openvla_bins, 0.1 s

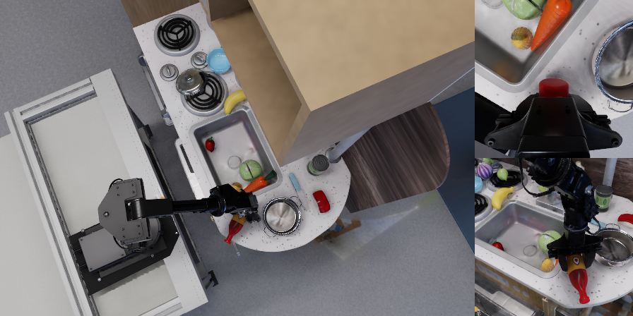R 10 143 944, 1 30 96, 89 43 -14, 33. Camera 1060, 0 -23 -97

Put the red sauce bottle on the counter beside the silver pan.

128 130 129 128 127 129 0
